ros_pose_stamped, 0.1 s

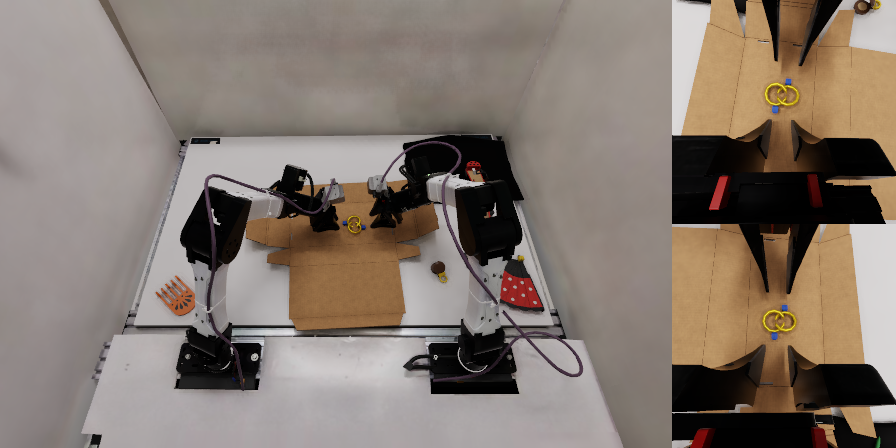R 387 -86 52, 0 86 -52, 100 4 6, 32. L 392 21 42, 14 -84 -52, -99 -16 -1, 33. Camera -209 2 946, 54 2 -84, 1 -100 -2
right_pose: {position: {x: 0.3873, y: -0.0861, z: 0.0515}, orientation: {x: -0.592, y: -0.638, z: -0.360, w: 0.336}}
right_gripper: {position: 0.0323}
left_pose: {position: {x: 0.3918, y: 0.0215, z: 0.0418}, orientation: {x: 0.661, y: -0.568, z: 0.376, w: 0.315}}
left_gripper: {position: 0.0326}

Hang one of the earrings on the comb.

right_pose: {position: {x: 0.3830, y: -0.0807, z: 0.0505}, orientation: {x: -0.588, y: -0.639, z: -0.355, w: 0.347}}
right_gripper: {position: 0.0317}
left_pose: {position: {x: 0.3992, y: 0.0156, z: 0.0497}, orientation: {x: 0.646, y: -0.577, z: 0.387, w: 0.316}}
left_gripper: {position: 0.0316}
